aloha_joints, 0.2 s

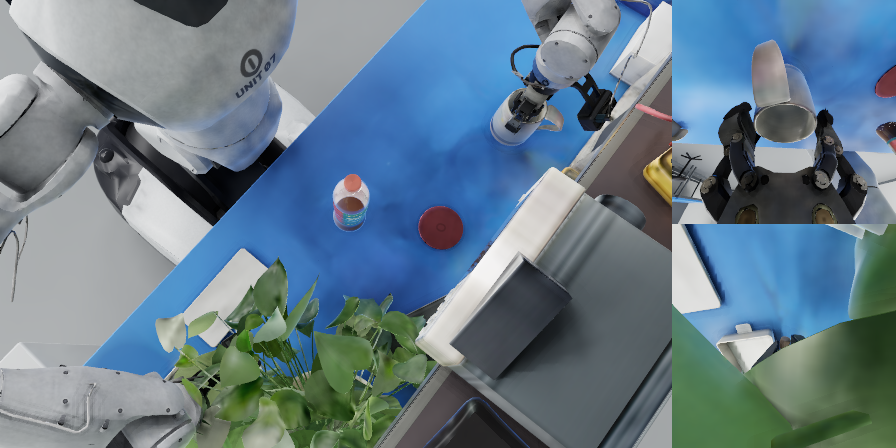R joints -128 22 98 -108 -44 -32 24, 330 -383 57, 10 13 -99, 99 -12 9, 13. L joints 20 -25 -15 -91 3 31 -77, 406 380 114, 0 1 -100, 11 -99 -1, 81. Camera 432 -190 1050, -15 18 -97, 76 65 0
[0.341, -0.445, -0.259, -1.595, 0.059, 0.537, -1.340, 0.67, -2.238, 0.390, 1.707, -1.884, -0.763, -0.551, 0.420, 0.11]

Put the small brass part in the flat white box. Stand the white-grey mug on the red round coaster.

[0.286, -0.499, -0.195, -1.625, 0.089, 0.447, -1.353, 0.50, -2.170, 0.350, 1.644, -1.890, -0.792, -0.590, 0.427, 0.00]
